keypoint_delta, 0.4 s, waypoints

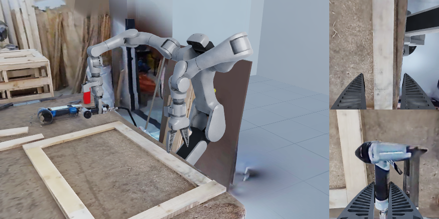R -447 712 1925, 1 100 0, -53 0 85, 36. L 65 698 1355, 0 100 0, 81 0 59, 104. Base. Camera 813, 0 34 94, 100 0 0

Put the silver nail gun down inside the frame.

R509478447478501526515501463 L500500500503500503496500497 B500500500
